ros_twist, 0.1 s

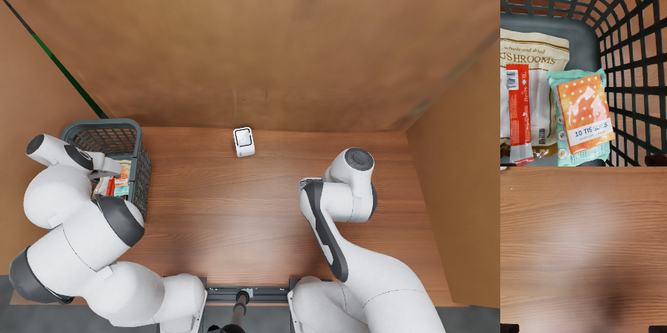R 326 -249 320, -2 2 -100, 0 -100 -2, 78. L 402 545 222, 1 -25 -97, 6 -97 25, 78. Camera 63 11 1179, 38 -1 -92, 2 -100 2

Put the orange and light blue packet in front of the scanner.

right_twist: {linear: {x: 0.000, y: 0.000, z: 0.000}, angular: {x: 0.00, y: 0.00, z: 0.00}}
right_gripper: {position: 0.078}
left_twist: {linear: {x: 0.006, y: -0.004, z: -0.021}, angular: {x: 0.00, y: -0.01, z: 0.04}}
left_gripper: {position: 0.078}
